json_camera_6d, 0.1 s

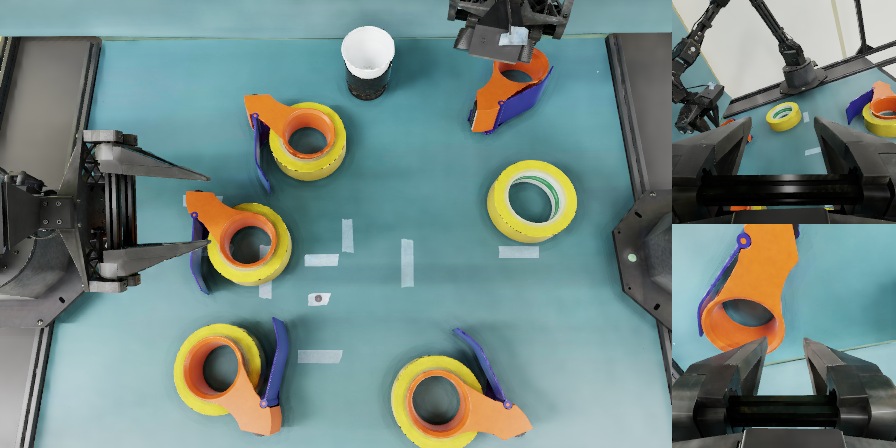R 241 -268 688, 17 25 95, -93 -27 23, 30. L -139 -12 448, 100 0 -4, 0 100 7, 55. Camera 679, -4 -28 -96
{"right": {"position": [0.241, -0.268, 0.688], "rotation": [-0.320, 0.928, -0.189, -0.933, -0.274, 0.234], "gripper": 0.030}, "left": {"position": [-0.139, -0.012, 0.448], "rotation": [-0.039, 0.069, -0.997, -0.002, 0.998, 0.069], "gripper": 0.055}}

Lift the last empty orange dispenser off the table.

{"right": {"position": [0.243, -0.268, 0.687], "rotation": [-0.320, 0.928, -0.192, -0.932, -0.273, 0.237], "gripper": 0.030}, "left": {"position": [-0.138, -0.012, 0.447], "rotation": [-0.041, 0.065, -0.997, -0.006, 0.998, 0.065], "gripper": 0.055}}
